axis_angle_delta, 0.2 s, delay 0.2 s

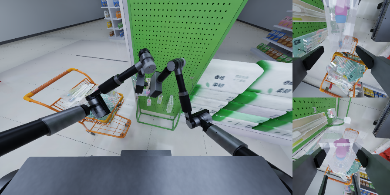R 587 -21 890, 25 36 -90, -97 5 -25, 44. L 585 55 928, 26 17 -95, -96 6 -26, 64. Base. Camera 145 0 1358, 64 0 -77, 0 -100 0

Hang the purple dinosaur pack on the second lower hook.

right position: 0.1 0.0 2.5; rotation: 0.12 -0.84 0.52 0.4; gripper: 3.8
left position: -1.1 -0.8 4.3; rotation: -0.53 -0.70 -0.48 0.6; gripper: 6.4
base: 0.0 0.0 0.0
